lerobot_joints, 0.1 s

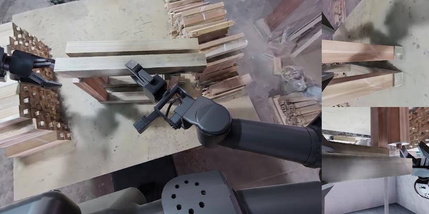R joints -41 -101 66 -156 11 27 -23, 389 -180 327, 85 53 -1, 1 -1 100, 45. L joints 63 136 59 -93 -114 -10 59, 469 79 266, -16 -69 -71, 97 -23 0, 60. Camera 149 -201 725, 24 -8 -97, -27 -96 1
{"right_j1.pos": -41.0, "right_j2.pos": -101.2, "right_j3.pos": 66.0, "right_j4.pos": -156.0, "right_j5.pos": 10.8, "right_j6.pos": 26.6, "right_j7.pos": -23.3, "right_grip.pos": 42, "left_j1.pos": 62.7, "left_j2.pos": 136.3, "left_j3.pos": 59.2, "left_j4.pos": -93.1, "left_j5.pos": -113.7, "left_j6.pos": -9.8, "left_j7.pos": 59.0, "left_grip.pos": 56}

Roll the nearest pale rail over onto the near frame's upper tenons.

{"right_j1.pos": -40.6, "right_j2.pos": -100.5, "right_j3.pos": 66.2, "right_j4.pos": -155.6, "right_j5.pos": 11.7, "right_j6.pos": 27.2, "right_j7.pos": -23.7, "right_grip.pos": 0, "left_j1.pos": 62.7, "left_j2.pos": 136.3, "left_j3.pos": 59.2, "left_j4.pos": -93.1, "left_j5.pos": -113.7, "left_j6.pos": -9.8, "left_j7.pos": 59.0, "left_grip.pos": 57}
